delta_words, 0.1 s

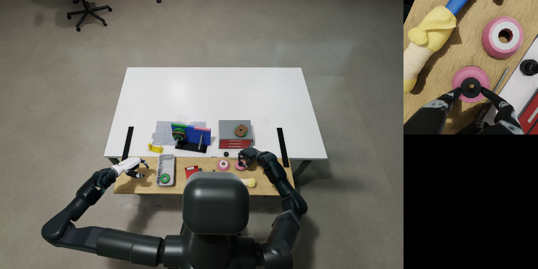R 204 1210 571, -17 98 -12, -48 3 87, 28, tips 8 91 174, 9 138 188, -5 90 119, -23 94 124, -42 95 121. L -294 1084 470, 47 87 -17, 29 4 96, 38, tips -14 107 165, -14 168 173, 1 110 113, 22 112 112, 38 116 113. Camera 1257, -1 85 53, 100 1 0

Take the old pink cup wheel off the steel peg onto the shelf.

R down 4 tipaway 0 close 28t500500500l500500500 L right 0 open 4t500500500i500499500l500500500
